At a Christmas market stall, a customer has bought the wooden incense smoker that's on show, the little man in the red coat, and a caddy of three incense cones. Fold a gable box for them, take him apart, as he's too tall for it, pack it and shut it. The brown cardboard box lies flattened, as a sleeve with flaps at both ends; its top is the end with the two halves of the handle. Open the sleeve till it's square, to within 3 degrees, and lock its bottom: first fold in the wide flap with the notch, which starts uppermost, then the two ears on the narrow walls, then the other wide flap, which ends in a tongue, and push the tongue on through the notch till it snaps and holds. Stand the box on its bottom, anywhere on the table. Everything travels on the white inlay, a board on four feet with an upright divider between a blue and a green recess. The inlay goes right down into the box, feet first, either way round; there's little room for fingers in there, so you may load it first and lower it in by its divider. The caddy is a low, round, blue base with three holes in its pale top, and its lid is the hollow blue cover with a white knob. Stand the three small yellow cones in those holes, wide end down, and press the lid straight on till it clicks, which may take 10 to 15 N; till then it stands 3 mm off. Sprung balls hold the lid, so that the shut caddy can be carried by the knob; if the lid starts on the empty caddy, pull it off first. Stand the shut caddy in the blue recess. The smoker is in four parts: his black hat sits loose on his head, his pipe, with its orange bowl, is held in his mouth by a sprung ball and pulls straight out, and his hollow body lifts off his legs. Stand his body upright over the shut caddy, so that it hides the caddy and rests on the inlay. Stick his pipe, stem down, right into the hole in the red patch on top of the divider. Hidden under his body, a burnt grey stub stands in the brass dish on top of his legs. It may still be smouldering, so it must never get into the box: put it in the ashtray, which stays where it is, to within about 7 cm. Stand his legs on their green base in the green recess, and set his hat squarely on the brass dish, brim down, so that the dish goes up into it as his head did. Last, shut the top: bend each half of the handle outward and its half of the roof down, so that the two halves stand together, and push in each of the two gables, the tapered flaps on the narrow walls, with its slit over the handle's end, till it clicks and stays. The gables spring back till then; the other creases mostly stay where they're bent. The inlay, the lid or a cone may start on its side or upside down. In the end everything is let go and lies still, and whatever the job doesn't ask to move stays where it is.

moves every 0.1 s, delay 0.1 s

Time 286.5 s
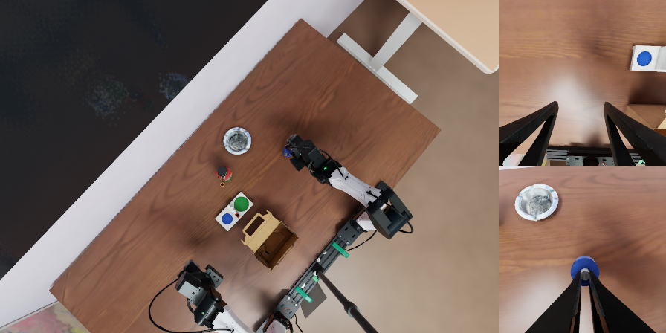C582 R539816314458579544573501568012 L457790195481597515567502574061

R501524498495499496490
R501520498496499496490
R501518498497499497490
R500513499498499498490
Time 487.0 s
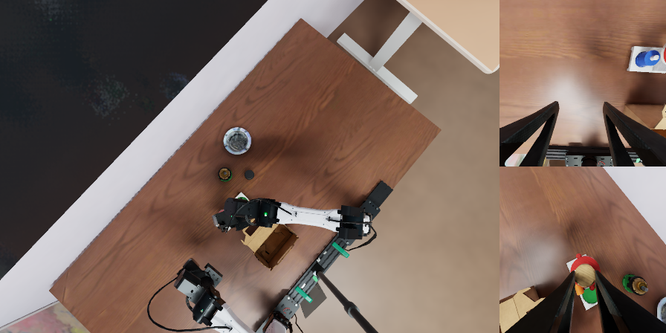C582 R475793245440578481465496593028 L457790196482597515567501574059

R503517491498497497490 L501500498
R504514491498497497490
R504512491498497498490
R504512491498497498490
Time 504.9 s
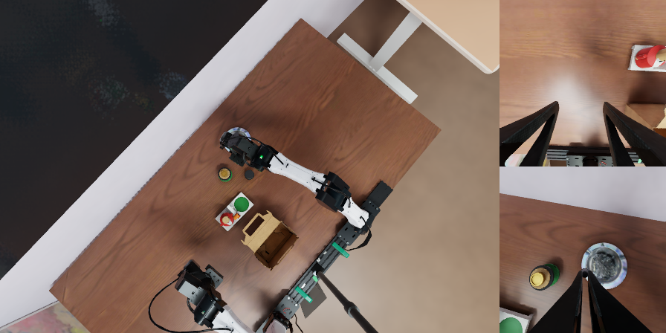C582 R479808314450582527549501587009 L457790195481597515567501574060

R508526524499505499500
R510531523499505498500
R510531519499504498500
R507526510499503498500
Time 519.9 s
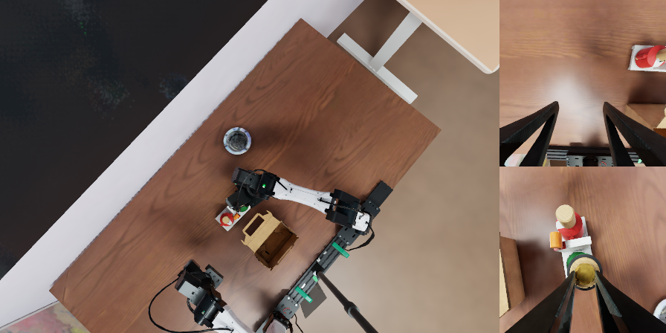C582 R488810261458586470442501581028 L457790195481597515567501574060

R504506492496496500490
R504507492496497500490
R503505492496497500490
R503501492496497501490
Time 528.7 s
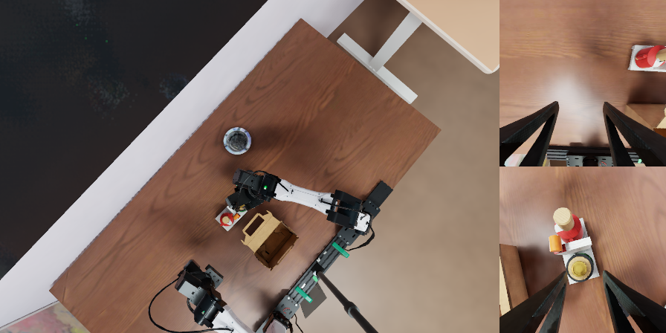C582 R489810261456585472451504587051 L457790195481597515567501574060

R519489533501530496505
R520491533501531495508
R520492533501531496506
R520494533501531496507
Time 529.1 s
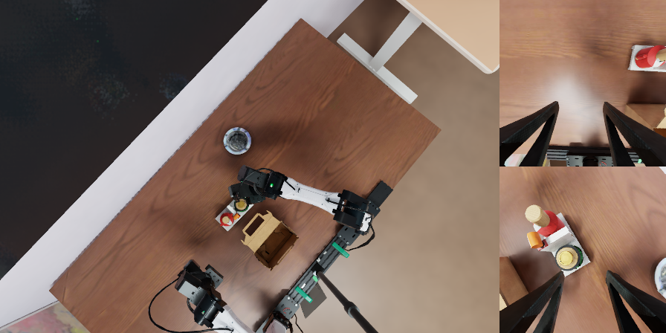C582 R492809269453587484476505597061 L457790195481597515567501574060

R520496534501531496500
R520500534501531496506
R521503533502530496500
R518501524502523497500
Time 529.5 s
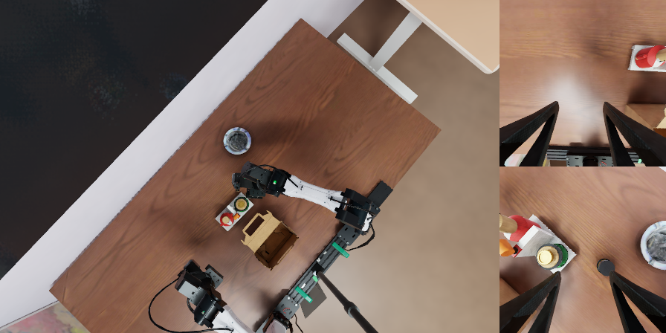C582 R495810278455589498505505600069 L457790195481597515567501574060

R517502520502520498500
R515504518502518499500
R516506518502516498500
R515505517502515498500
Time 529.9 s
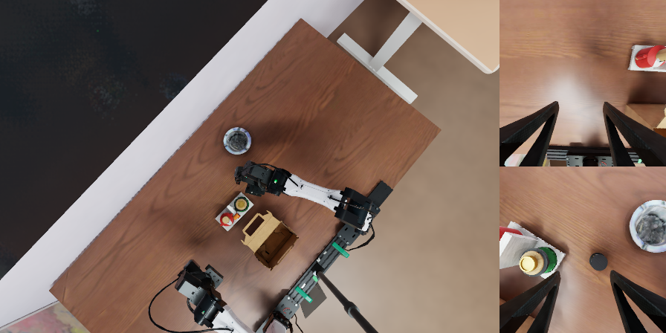C582 R497813282457590505522505597070 L457790195481597515567501574060

R514504515502513498500
R514506513502511497500
R515508512501510497500
R514509512501510497500
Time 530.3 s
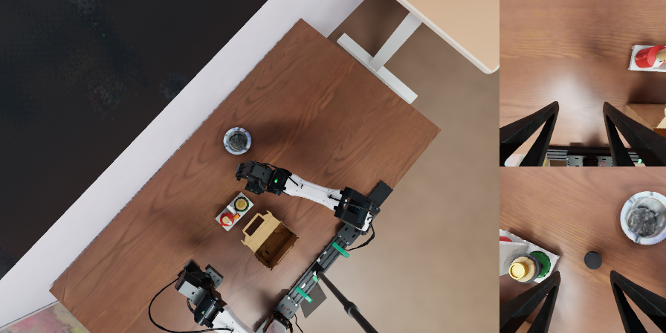C582 R497814285458590510532504595070 L457790195481597515567501574060

R515511512501510497500
R514510510501508497500
R514510508501506496500
R513508507501504496500
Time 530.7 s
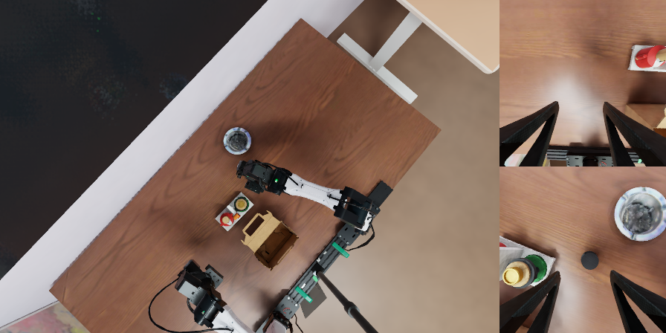C582 R498814286459590513537504593070 L457790195481597515567501574060

R512508507501504496500
R512508506501503497500
R512508506501503497500
R511507505501502497500
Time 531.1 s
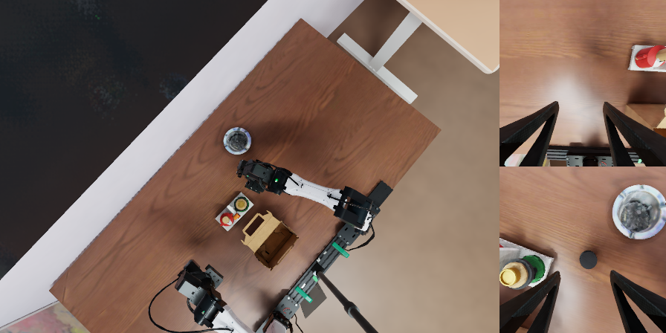C582 R499815287460591514539503592070 L457790195481597515567501574060

R506502503
R502499501
hold
hold
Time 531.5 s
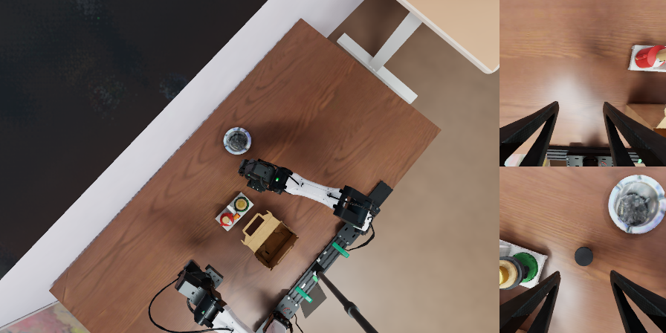C582 R501817288462591515541501591070 L457790195481597515567501574060

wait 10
R499503500
R498508501
R496517502
R494523503
R495528502
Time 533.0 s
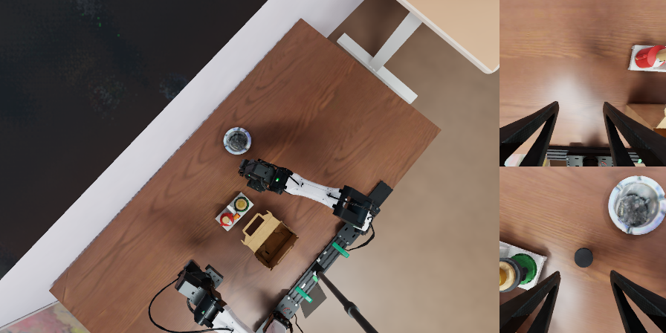C582 R500818289460590516541501591070 L457790195481597515567501574060

R499529501498500497500
R499528500498500497486
R497525501499500498486
R496524502499500498494
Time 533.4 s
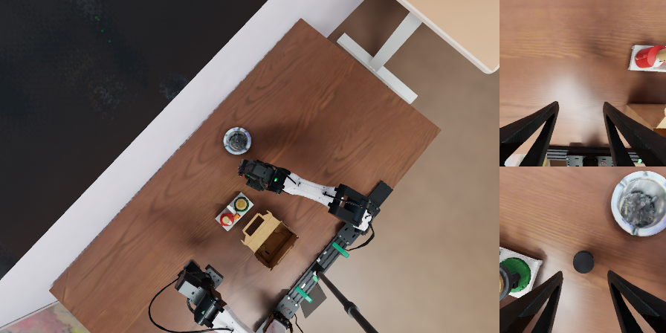C582 R499822289460590517541501591060 L457790195481597515567501574060

R497525501498500497500
R497524501498500497500
R495521502
R493519503
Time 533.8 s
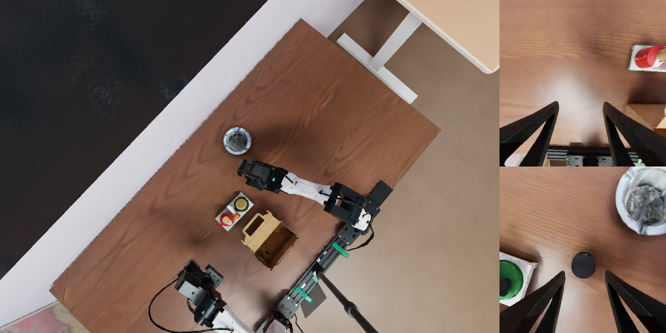C582 R499826289461591516541501591057 L457790195481597515567501574060

R493515503
R494512502500500500491
R493508502500500500491
R494508502
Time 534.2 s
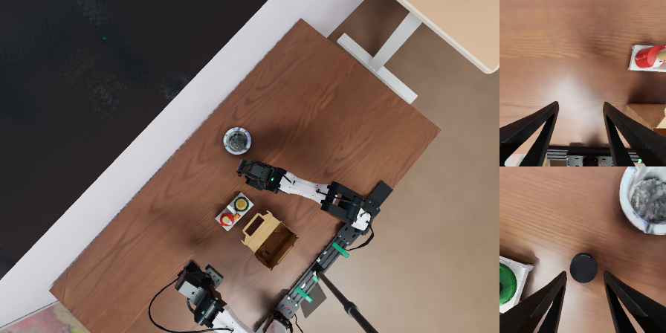C582 R499828289462591516541501591050 L457790195481597515567501574060

R495509502
R495508502
R494506502
R494500502500500501479
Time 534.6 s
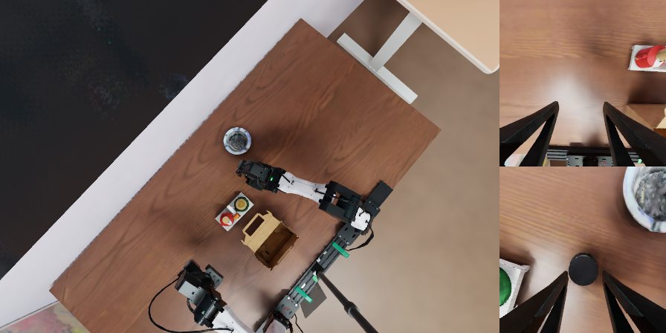C582 R499831289463592515541501591048 L457790195481597515567501574060

R495497502501500502479
R497498501500500502491
R499499500500500500492
R500500499500500500492
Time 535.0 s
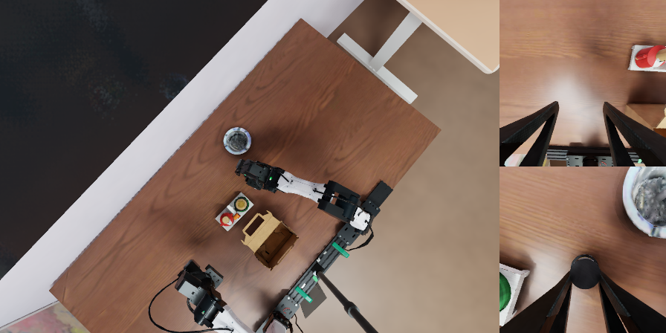C582 R497830290462591516541501591036 L457790195481597515567501574060

R500500499500500500492
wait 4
R501498499
R501495500
R501489500500500501490
R500484500501500502490
R498479500501500504490
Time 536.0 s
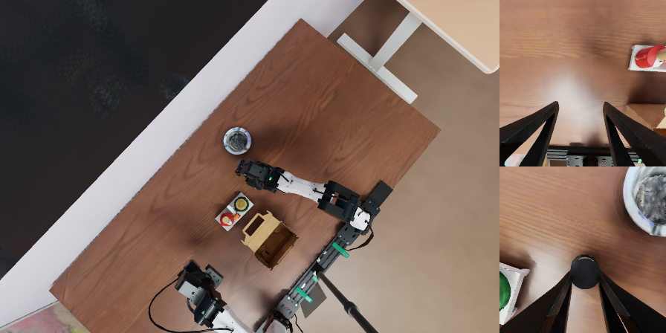C582 R498831290463592515541501591036 L457790195481597515567501574060

R498475500502500504490
R497469498502498504490
R496465497502496504490
R493451492502490505490
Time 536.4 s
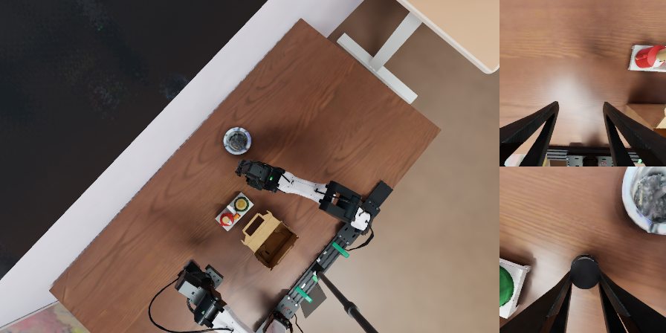C582 R499829289464592515541501591036 L457790195481597515567501574060

R489438487502484506490
R486429483502478507490
R482427479502474508490
R483440473502472507490
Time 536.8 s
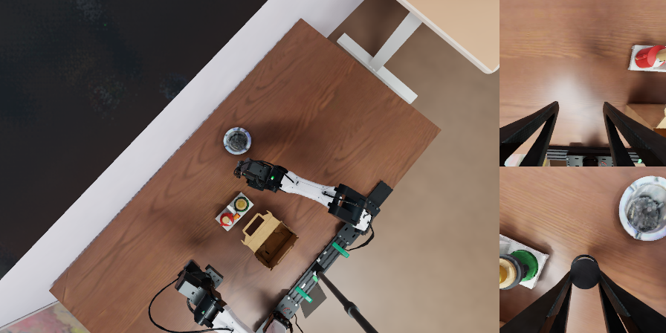C582 R498816287464593510530501596036 L457790195481597515567501574060

R484453468502470506490
R487466465501470505490
R487472466501470505490
R488479467500470505490
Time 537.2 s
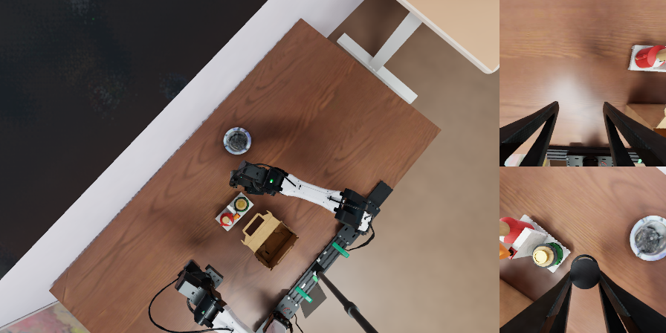C582 R494806279461592500504501600036 L457790195481597515567501574060

R489485467500470505490
R490493467500470504490
R491500467499470502490
R491503469499471501490
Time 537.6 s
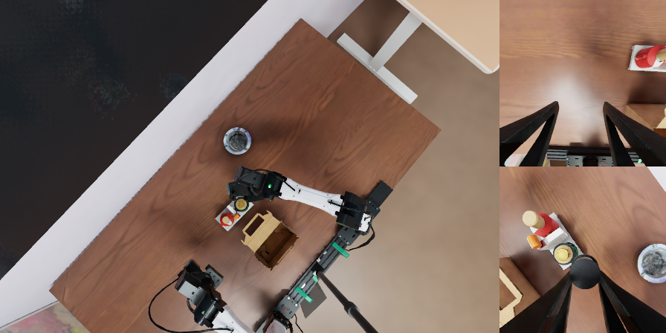C582 R491802270460591490477500597036 L457790195481597515567501574060

R491505471499472501490
R492503474499475502490
R494501477498478502490
R496500483498483502490
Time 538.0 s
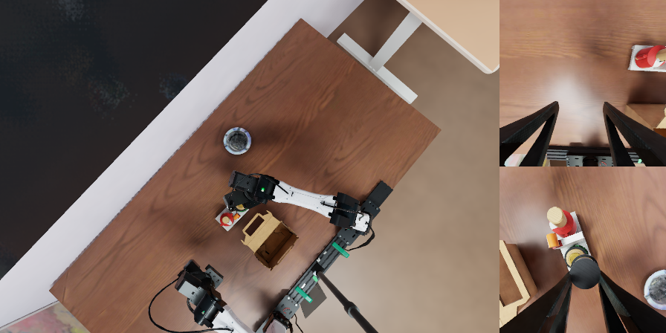C582 R489804263465592481454501589036 L457790195481597515567501574060

R496499487498487502490
R497503490498491501490
R498506491497494500490
R499508492497496499490
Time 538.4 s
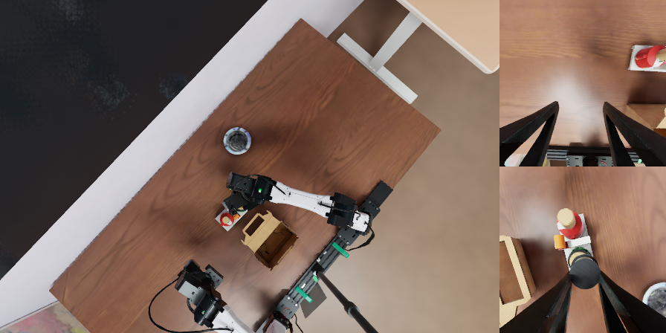C582 R489805261467592477445501584036 L457790195481597515567501574060

R499508492497496499490
R498508493497497499490
R498508493497497499490
R498506493497497500490
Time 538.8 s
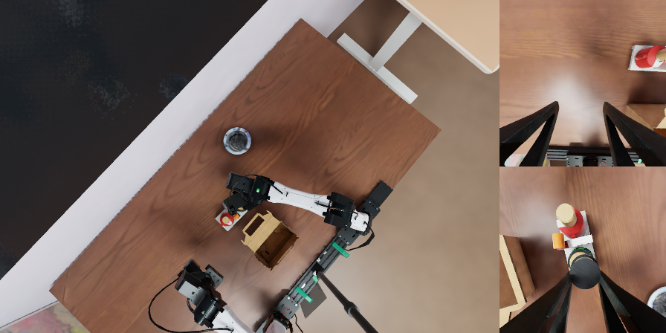C582 R489808261469592477445503583036 L457790195481597515567501574060

R498503493497497501490
R498500493498497501490
R498500493498497501490
R498500493498497501490
R498500494498497501490
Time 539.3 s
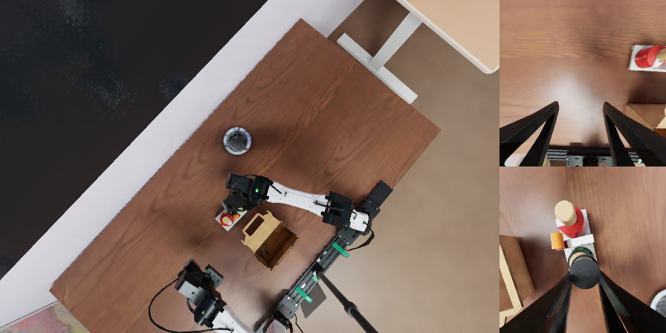C582 R489809260470592476445503583036 L457790195481597515567501574060

R499500495498498501490
R499500496
R499500498
hold
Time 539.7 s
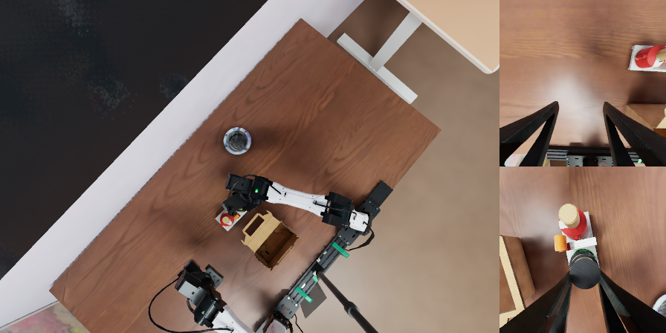C582 R488809259469592474443504582036 L457790195481597515567501574060

hold
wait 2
R502502502500500499490
R503503503499501498490
R504506503
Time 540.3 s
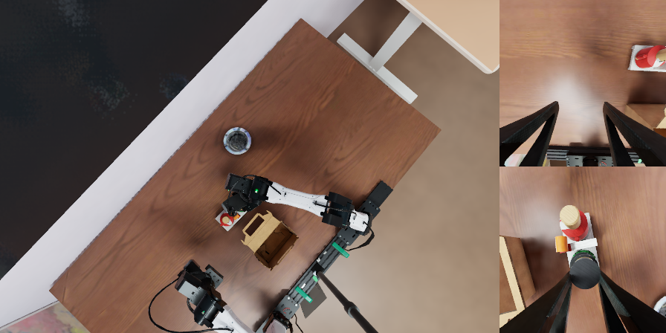C582 R488809259469591474443505582036 L457790195481597515567501574060

R504507502499501497490
R505507502499501497490
R505509501499501496490
R505509501499501496490
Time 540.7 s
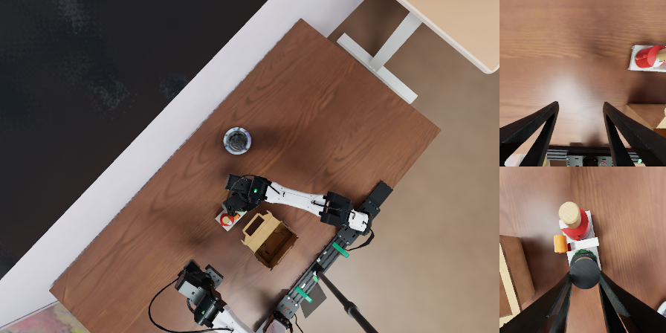C582 R488811259471592473443506582036 L457790195481597515567501574060

R505507502499501497490
R504504502
R504501502
R504501502
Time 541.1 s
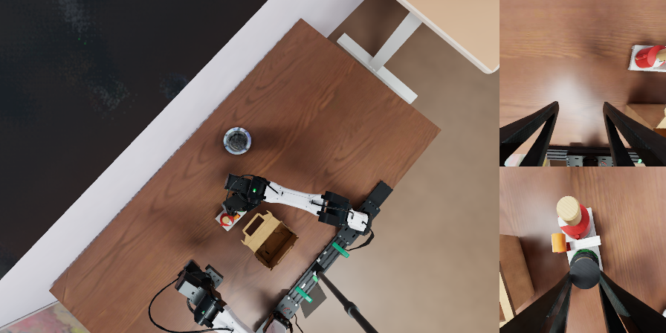C582 R489813258472592473443507582036 L457790195481597515567501574060

R504501502
R504501502
R504501502
R503501502
R502500502
R502500502
hold
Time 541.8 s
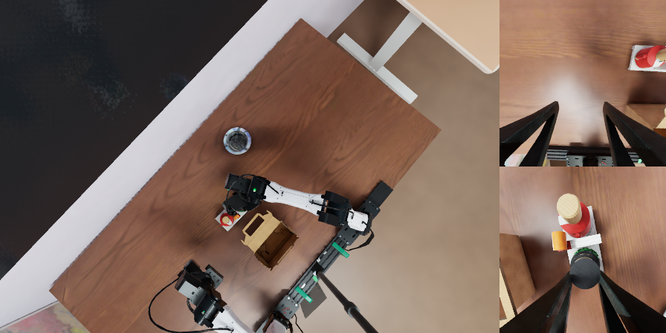C582 R489813259473592472443508582036 L457790195481597515567501574060

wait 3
R501502499
R501503499500500499490
R502504499
R502505499500500498490
R502506499
R502507499
R501508499500499498490
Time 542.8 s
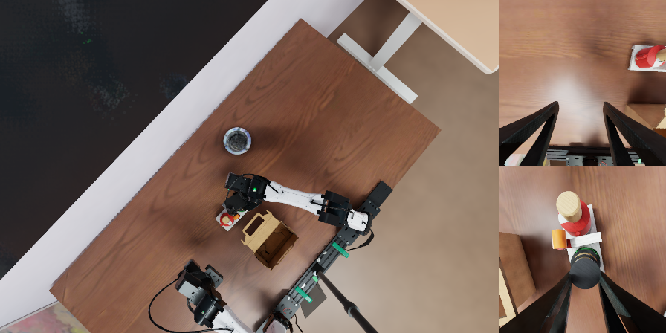C582 R490813259474592472443508582036 L457790195481597515567501574060

R501509499
R501510499
R500508500500500498490
R500507500
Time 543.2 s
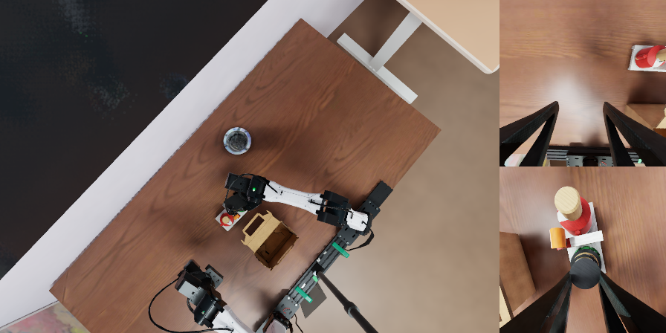C582 R490814259475593472444509582036 L457790195481597515567501574060

R500507500
R500507500
R500507500
R500507500
R500507500
R500507500
R500505500
hold
